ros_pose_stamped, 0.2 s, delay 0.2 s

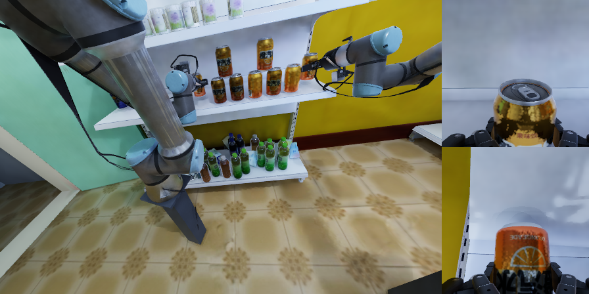R 645 -50 782, 73 59 -34, -63 78 0, 67. L 474 485 793, 91 27 -31, 28 -96 0, 67. Camera -261 41 997, 70 37 -61, 34 -92 -17
right_pose: {position: {x: 0.6448, y: -0.0500, z: 0.7820}, orientation: {x: -0.271, y: 0.773, z: 0.190, w: 0.540}}
right_gripper: {position: 0.0670}
left_pose: {position: {x: 0.4742, y: 0.4847, z: 0.7925}, orientation: {x: -0.800, y: -0.116, z: -0.582, w: 0.085}}
left_gripper: {position: 0.0667}

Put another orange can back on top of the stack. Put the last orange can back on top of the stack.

right_pose: {position: {x: 0.6335, y: -0.0541, z: 0.7928}, orientation: {x: -0.272, y: 0.773, z: 0.191, w: 0.540}}
right_gripper: {position: 0.0268}
left_pose: {position: {x: 0.4484, y: 0.4757, z: 0.8043}, orientation: {x: -0.797, y: -0.134, z: -0.581, w: 0.098}}
left_gripper: {position: 0.0260}
